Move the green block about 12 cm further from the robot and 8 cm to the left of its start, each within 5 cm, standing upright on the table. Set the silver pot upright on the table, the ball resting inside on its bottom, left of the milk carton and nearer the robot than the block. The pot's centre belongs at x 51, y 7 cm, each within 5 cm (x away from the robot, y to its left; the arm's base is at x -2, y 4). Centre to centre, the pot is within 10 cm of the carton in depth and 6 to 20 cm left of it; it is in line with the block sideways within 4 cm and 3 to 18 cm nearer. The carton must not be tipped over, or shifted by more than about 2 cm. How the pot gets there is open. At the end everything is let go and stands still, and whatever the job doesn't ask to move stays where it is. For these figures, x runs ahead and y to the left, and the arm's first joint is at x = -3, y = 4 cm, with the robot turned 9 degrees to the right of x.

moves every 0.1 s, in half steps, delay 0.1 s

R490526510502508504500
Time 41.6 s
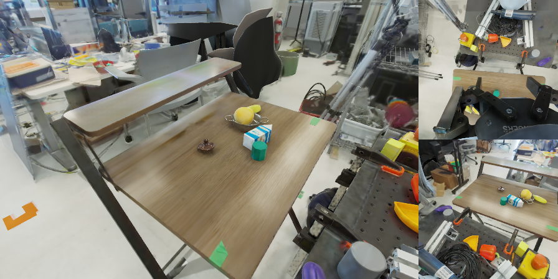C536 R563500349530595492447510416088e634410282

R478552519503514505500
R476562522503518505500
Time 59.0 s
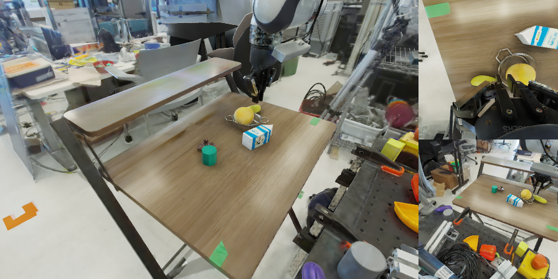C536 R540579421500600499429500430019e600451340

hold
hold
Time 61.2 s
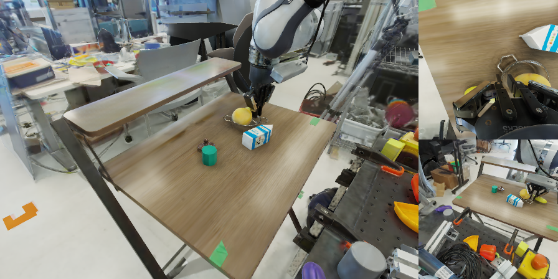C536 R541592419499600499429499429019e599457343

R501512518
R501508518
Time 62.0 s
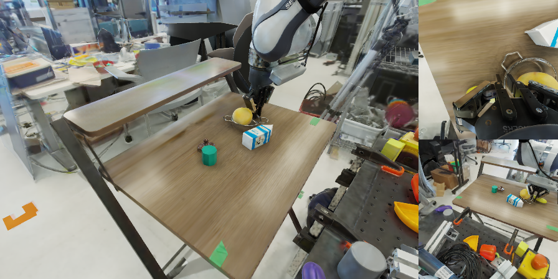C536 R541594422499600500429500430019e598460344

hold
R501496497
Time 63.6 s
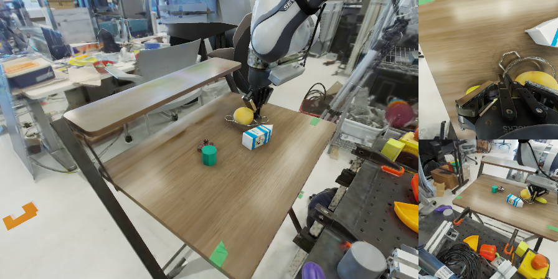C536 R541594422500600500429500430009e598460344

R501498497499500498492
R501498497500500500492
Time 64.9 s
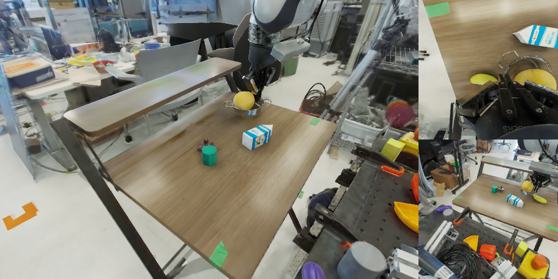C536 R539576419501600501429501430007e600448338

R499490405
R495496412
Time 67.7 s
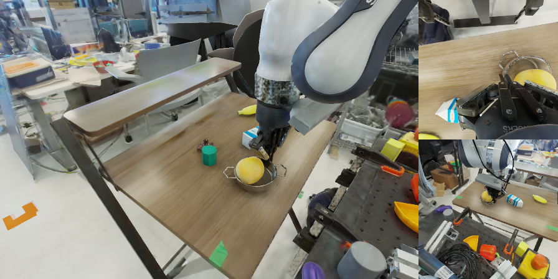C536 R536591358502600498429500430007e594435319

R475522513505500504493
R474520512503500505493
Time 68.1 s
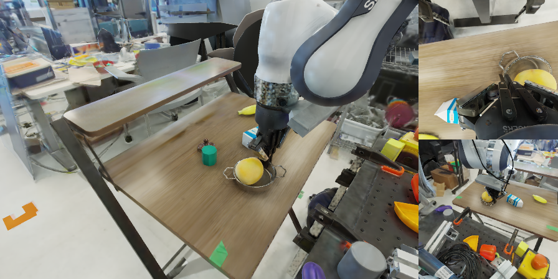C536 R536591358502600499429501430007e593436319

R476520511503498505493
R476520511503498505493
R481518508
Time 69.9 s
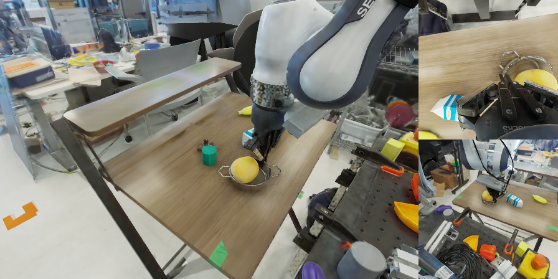C536 R533593360500600500429500429007e592437320

R499512498500500500510
R499510498500500500509
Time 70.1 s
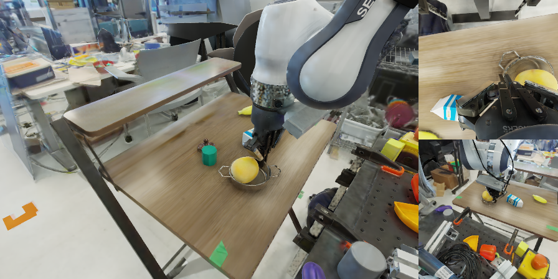C536 R534594359501600500429500429018e592438321

R496502502
R496492505
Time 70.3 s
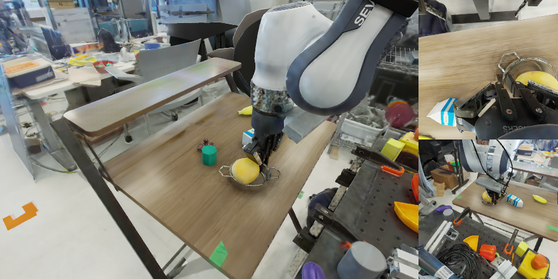C536 R534595359501600500429500429017e591439321

R497488504
R498488501
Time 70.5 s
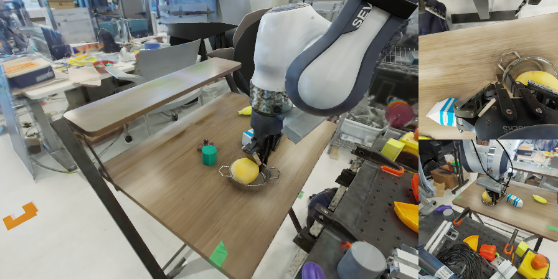C536 R533595359500600500429500430017e591439321

R502490499
R504490498
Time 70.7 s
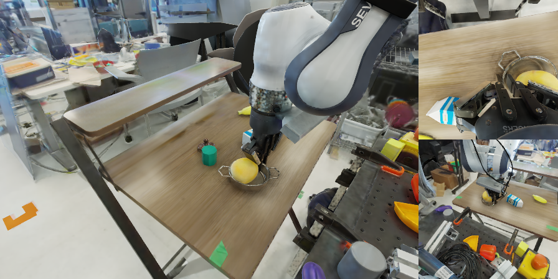C536 R533595359500600500429500429017e591439321

R504490498
R504480498
R504470498
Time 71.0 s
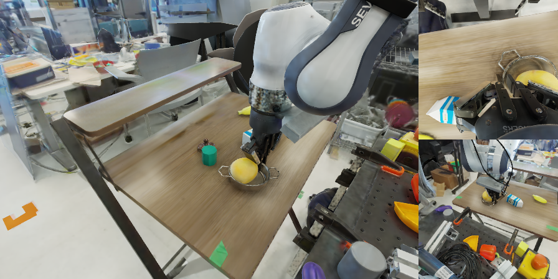C536 R533595360500600500429500429017e591439321

R507446496
R510426493
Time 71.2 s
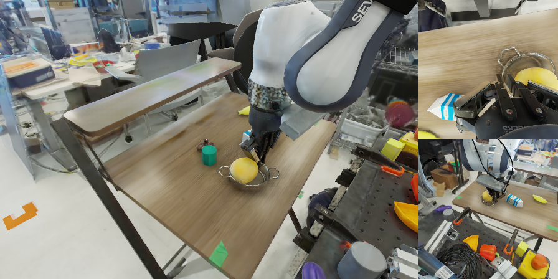C536 R532593361499600501429500429017e591438321

R514390488496500497540
R516362483496500497540
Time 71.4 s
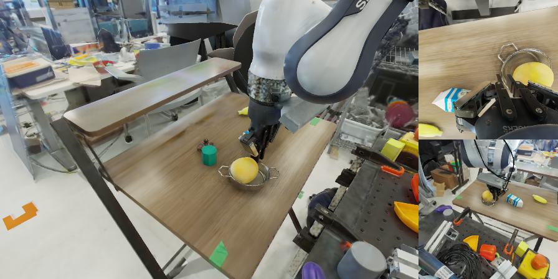C536 R531588362499600502429501429019e593435319

R518348479495500498540
R522346474493500499540
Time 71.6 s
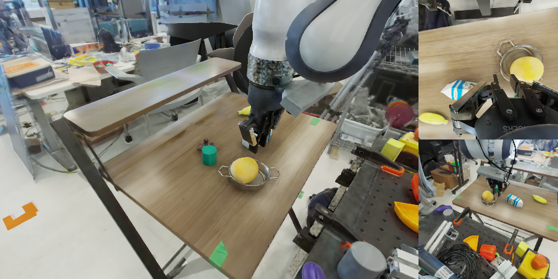C536 R530579362499600503429502430036e597431316

R525392475492500498540
R527440474492498498538
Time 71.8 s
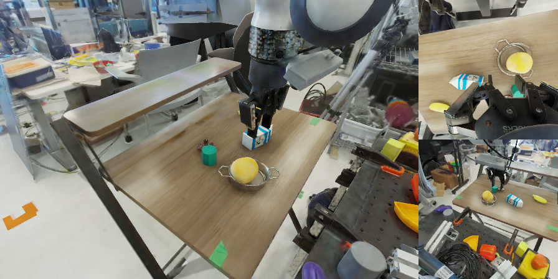C536 R530568362499600504428502430055e602425311

R523482476490498499529
R520504478490498499519
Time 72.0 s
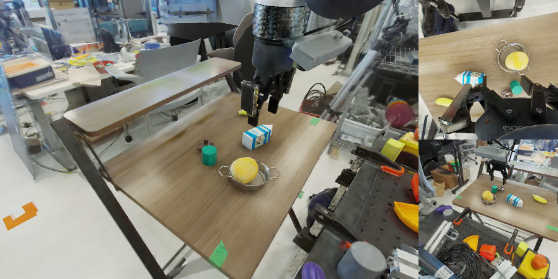C536 R531562362500600504428503430074e605422308

R516508480490498499509
R512506484491498500500
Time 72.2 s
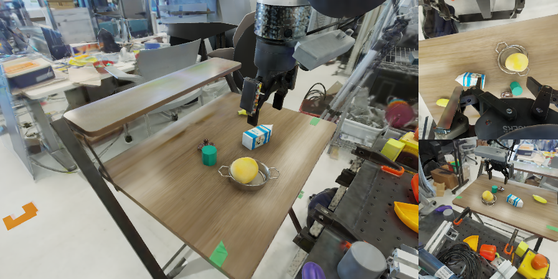C536 R532562361500600503428503431088e606422308

R509502488494496501500
R505500493
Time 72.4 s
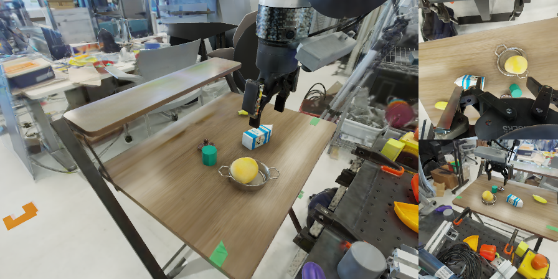C536 R533563360500600501428501430088e606422308

R503498496
R501496497
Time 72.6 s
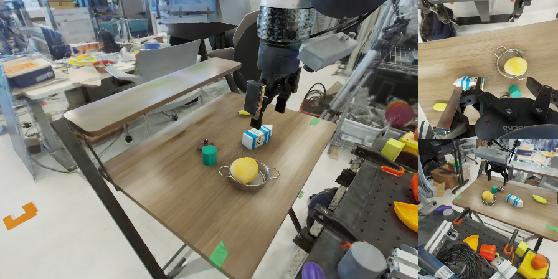C536 R533563360500600500429500430088e606422308

R499496498
R500496500
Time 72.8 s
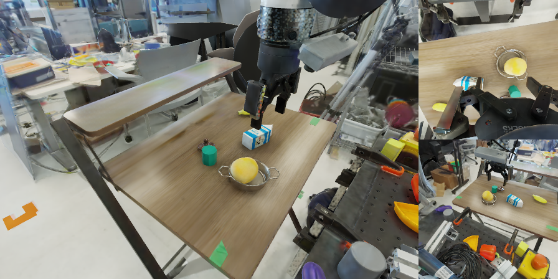C536 R533563359500600500429500429088e606422309

hold
hold
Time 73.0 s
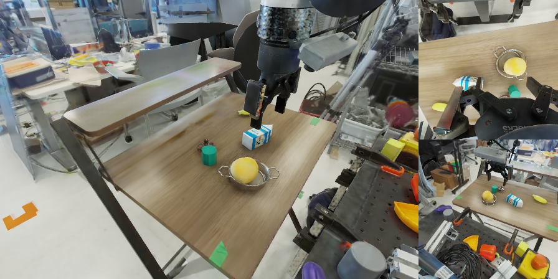C536 R533563359500600500429500429088e606422308

hold
hold
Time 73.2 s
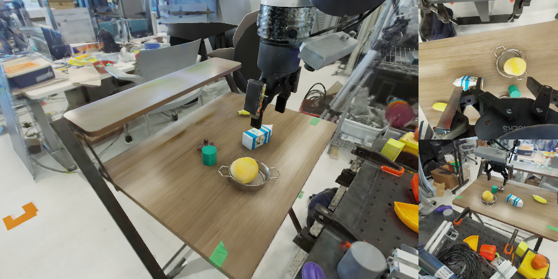C536 R533563359500600500429500429088e607422308

hold
hold
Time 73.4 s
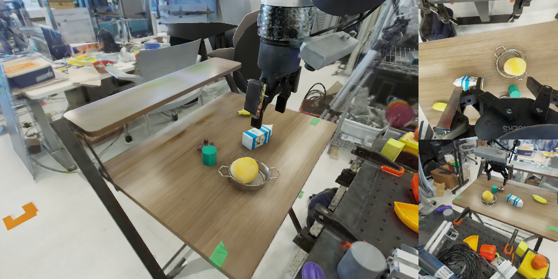C536 R533563359500600500429500429088e607421308

hold
hold
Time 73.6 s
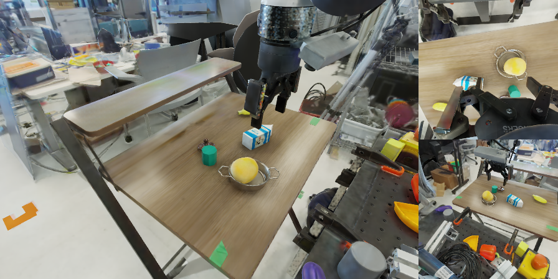C536 R533563359500600500429500429088e607421308

hold
hold
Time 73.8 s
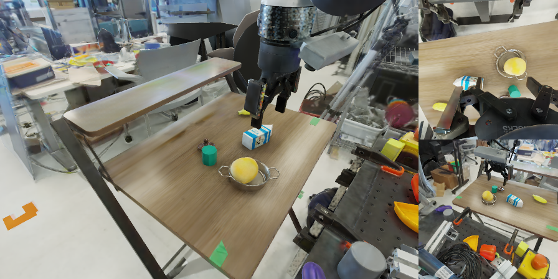C536 R533563359500600500429500429088e607421308

hold
hold
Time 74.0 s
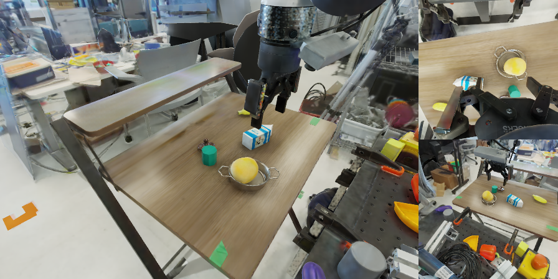C536 R533563359500600500429500429088e607421308

hold
hold
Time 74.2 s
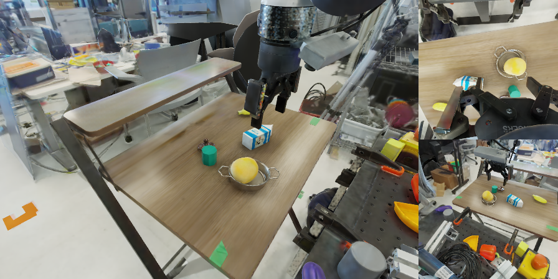C536 R533563359500600500429500429088e607421308

done
